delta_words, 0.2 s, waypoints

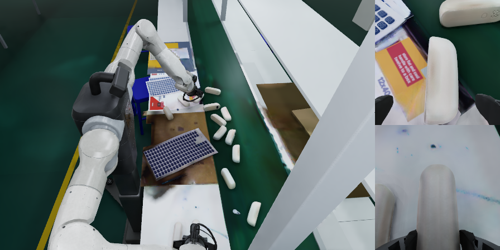R 28 937 321, 6 80 60, 100 -1 -10, 34. L 47 929 1193, 29 79 53, 88 0 -47, 73. Camera 995, 0 71 71, 100 0 0

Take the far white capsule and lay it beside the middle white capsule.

R right 0 tipaway 0 close 11 L close 1
